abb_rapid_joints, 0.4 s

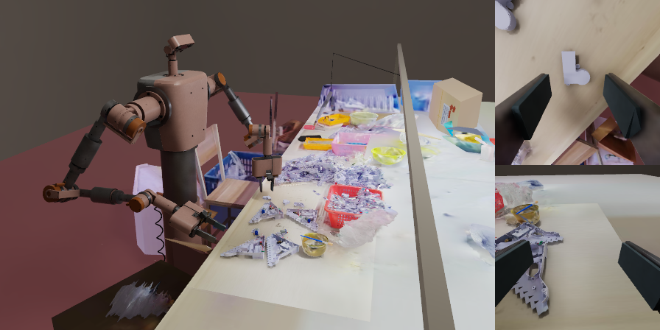R joints 60 -75 -80 -122 20 24 0, 370 -410 132, 94 0 -35, -1 -100 -1, 78. L joints -117 -75 157 -114 -33 108 -22, 360 204 54, 0 -1 -100, -81 -59 1, 48. Camera 942 -1679 895, -32 88 -34, 94 34 0
T_ROB_R: MoveAbsJ [60.0,-74.5,-79.6,-121.5,19.5,23.8,-0.3], vmax, fine, tool0;
T_ROB_R: g_MoveTo 78.0;
T_ROB_L: MoveAbsJ [-117.4,-74.6,157.3,-113.9,-33.3,107.7,-22.1], vmax, fine, tool0;
T_ROB_L: g_MoveTo 47.9;

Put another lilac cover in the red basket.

T_ROB_R: MoveAbsJ [60.2,-74.2,-79.5,-121.3,19.7,23.9,-0.2], vmax, fine, tool0;
T_ROB_L: MoveAbsJ [-116.7,-74.1,157.4,-114.2,-32.7,107.0,-21.5], vmax, fine, tool0;
T_ROB_L: g_MoveTo 46.8;
